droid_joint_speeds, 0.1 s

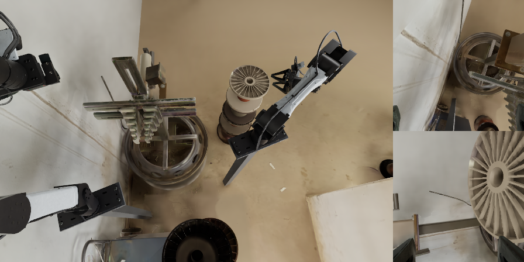R joints -69 169 109 -70 -63 -52, 270 -587 826, 72 60 -35, -17 -33 -93, 68. L joints -16 76 98 -84 -7 -13, 269 256 1265, 48 -1 -88, -2 -100 0, 98. Camera -181 10 1721, 36 -15 -92, -38 -93 0

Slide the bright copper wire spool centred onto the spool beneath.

[0.60, -1.18, -0.88, 0.69, 0.40, 0.70, 0.30, 0.00, 0.00, 0.00, 0.00, 0.00, 0.00, 0.00]
